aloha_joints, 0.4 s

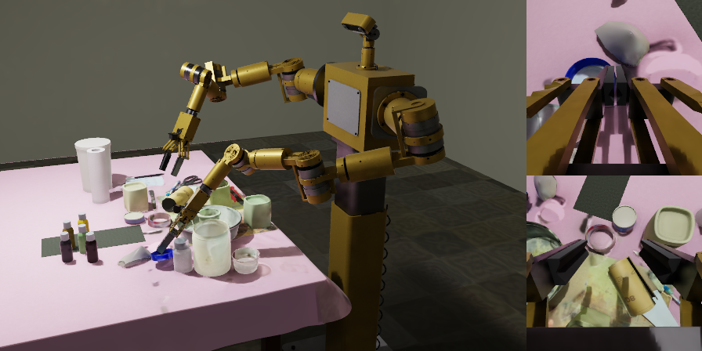R joints -18 52 42 -88 56 94 30, 605 -254 171, 46 19 -87, 35 -94 -2, 68. L joints 18 107 1 -25 -37 62 -57, 695 81 40, 66 4 -75, -20 -95 -23, 2. Camera 927 1681 861, -32 -88 -34, -94 34 0
[0.313, 1.862, 0.021, -0.433, -0.644, 1.083, -0.994, 0.02, -0.316, 0.900, 0.731, -1.535, 0.977, 1.642, 0.527, 0.75]

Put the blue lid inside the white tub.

[0.222, 1.823, 0.042, -0.538, -0.715, 1.175, -0.995, 0.00, -0.316, 0.900, 0.731, -1.535, 0.977, 1.642, 0.527, 0.77]
